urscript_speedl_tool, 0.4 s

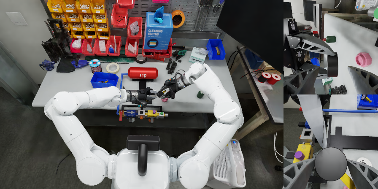R 133 912 627, -68 73 -3, 0 4 100, 46. L 105 910 620, 90 33 28, -33 94 -4, 44. Camera 1061, 1 83 56, 100 -1 0

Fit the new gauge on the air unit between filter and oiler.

speedl(in_tool([0.000, 0.000, 0.000, 0.00, 0.00, 0.00]), a=5) # right
rq_move(255) # right
speedl(in_tool([0.000, 0.000, 0.027, 0.00, 0.00, 0.00]), a=5) # left
rq_move(110) # left
